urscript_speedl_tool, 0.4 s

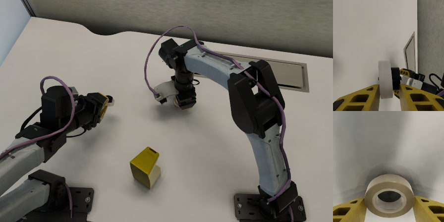R 55 769 461, 0 100 1, -32 -1 95, 48. L -192 680 392, 47 54 70, 29 -84 45, 20. Camera 792, 0 88 47, 100 0 0

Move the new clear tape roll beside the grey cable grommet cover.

speedl(in_tool([0.000, 0.000, -0.001, 0.00, 0.00, 0.00]), a=5) # right
rq_move(140) # right
speedl(in_tool([0.000, 0.000, 0.000, 0.00, 0.00, 0.00]), a=5) # left
rq_move(212) # left
